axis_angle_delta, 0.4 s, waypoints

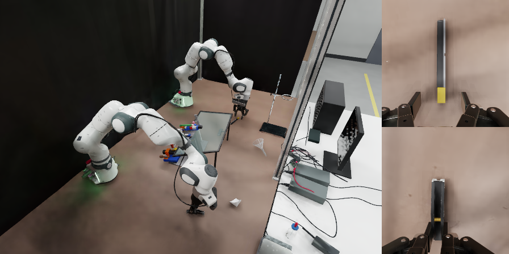R 621 -491 25, -24 -10 -97, 40 -92 -1, 16. L 540 545 20, -5 -24 -97, -98 22 0, 62. Camera 954 -1103 1122, -39 70 -60, 88 48 0

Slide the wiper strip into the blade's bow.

right position: 0.0 0.0 0.0; gripper: 0.0
left position: -0.3 -0.1 0.2; rotation: -0.85 0.53 -0.03 0.3; gripper: 5.8
